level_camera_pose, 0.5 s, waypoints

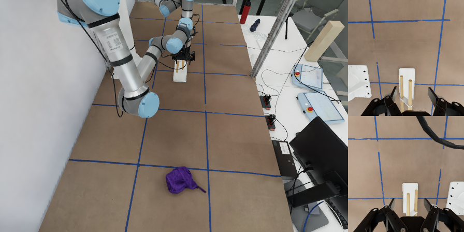R 71 808 993, 1 99 17, -100 0 8, 87. L 93 810 1266, -1 98 -17, 100 0 -8, 87. Camera 1004, 1 82 57, 100 -1 0
R518702498501599517400500508087 L523703566499598483600500492087

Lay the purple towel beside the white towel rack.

R542714455503600506403505476087 L523703566499598483600500492088
